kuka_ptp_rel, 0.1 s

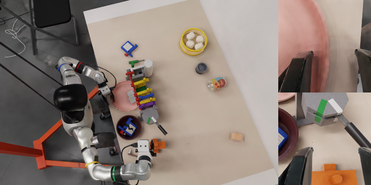R joints -86 -96 63 24 61 6 88, 294 -228 257, 32 71 -62, 95 -24 20, 35. L joints 15 61 -16 -34 -22 8 -39, 149 70 24, 19 -82 -54, -97 -23 -1, 32. Camera 224 -340 1413, 7 29 -95, 97 -24 0

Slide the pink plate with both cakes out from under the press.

R: GRIP(35.7)
L: PTP_REL {A1 2.86, A2 0.51, A3 0.37, A4 -1.18, A5 0.97, A6 -1.26, A7 1.00}
L: GRIP(32.3)
